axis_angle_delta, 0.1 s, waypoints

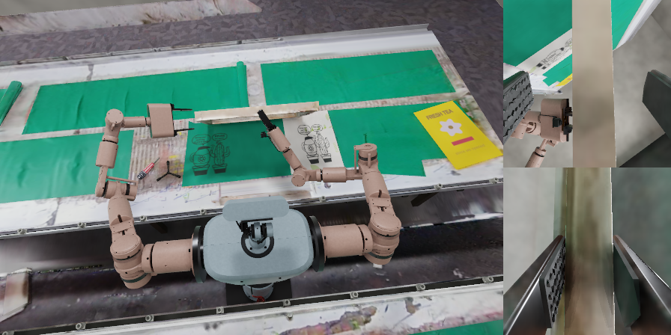R 601 -72 364, 71 50 49, -57 0 82, 28. L 655 258 296, 27 -88 -40, 82 0 57, 81. Camera -179 14 1342, 47 -2 -88, -9 -100 -2

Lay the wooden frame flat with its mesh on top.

right position: 0.1 -0.2 -0.1; rotation: 0.72 0.31 -0.63 0.5; gripper: 0.0
left position: 0.4 -0.3 0.4; rotation: -0.70 0.70 0.13 0.3; gripper: 8.2
